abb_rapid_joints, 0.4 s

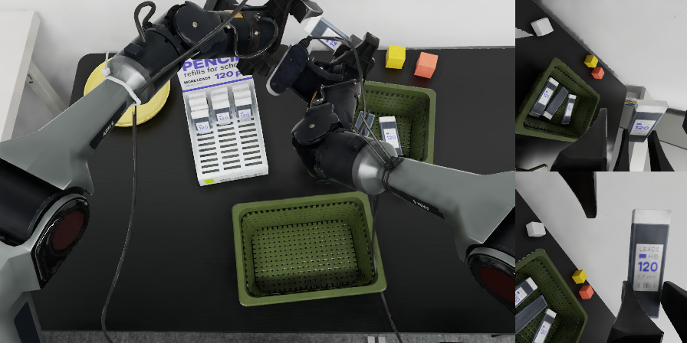R joints 45 109 -68 -91 54 54, 450 -123 275, 90 -26 -36, 21 -46 86, 31. L joints -27 117 -99 -48 30 -28, 478 -51 298, 49 -69 -54, 23 -49 84, 75. Camera -3 0 847, 42 2 -91, -2 -100 -4
T_ROB_R: MoveAbsJ [44.6,108.7,-68.1,-91.0,54.3,54.1], vmax, fine, tool0;
T_ROB_R: g_MoveTo 31.2;
T_ROB_L: MoveAbsJ [-27.0,117.1,-98.6,-47.5,30.3,-28.4], vmax, fine, tool0;
T_ROB_L: g_MoveTo 74.5;

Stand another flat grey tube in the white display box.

T_ROB_R: MoveAbsJ [44.6,108.6,-68.1,-91.1,54.1,54.4], vmax, fine, tool0;
T_ROB_R: g_MoveTo 20.8;
T_ROB_L: MoveAbsJ [-27.3,117.4,-99.8,-48.4,29.8,-27.7], vmax, fine, tool0;
T_ROB_L: g_MoveTo 75.2;
